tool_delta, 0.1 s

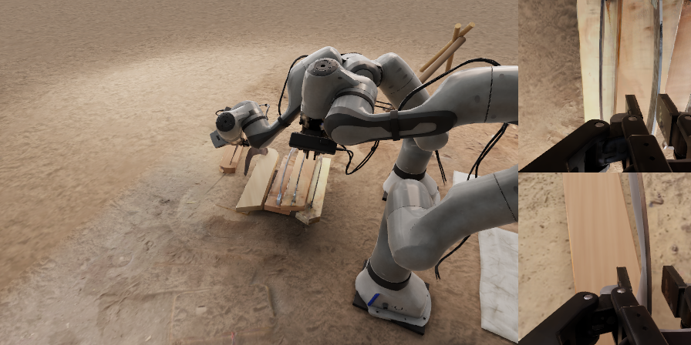R -103 827 1147, 6 74 67, 93 20 -30, 29. L 163 616 785, 5 96 27, -96 -3 29, 18. Camera 943, -1 66 75, 100 1 0

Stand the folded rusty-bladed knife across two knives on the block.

R498499512501500500501 L500500500500500500499
